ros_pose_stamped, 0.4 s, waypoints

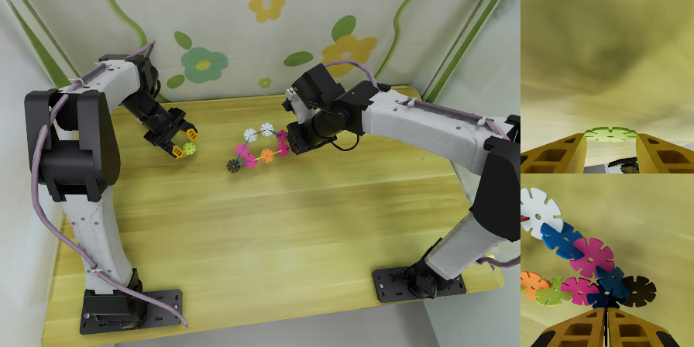R 330 -69 97, 29 25 -92, 35 -93 -14, 1. L 366 196 51, -20 -49 -85, 70 -68 22, 31. Camera -53 84 726, 44 -8 -90, -10 -99 5
right_pose: {position: {x: 0.3303, y: -0.0690, z: 0.0969}, orientation: {x: -0.967, y: -0.164, z: -0.166, w: 0.100}}
right_gripper: {position: 0.0009}
left_pose: {position: {x: 0.3664, y: 0.1956, z: 0.0505}, orientation: {x: 0.895, y: 0.350, z: -0.191, w: 0.200}}
left_gripper: {position: 0.0311}

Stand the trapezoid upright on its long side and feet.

right_pose: {position: {x: 0.3170, y: -0.0721, z: 0.1239}, orientation: {x: -0.914, y: -0.195, z: -0.310, w: 0.173}}
right_gripper: {position: 0.0000}
left_pose: {position: {x: 0.3669, y: 0.1543, z: 0.0921}, orientation: {x: 0.885, y: 0.305, z: -0.156, w: 0.315}}
left_gripper: {position: 0.0280}
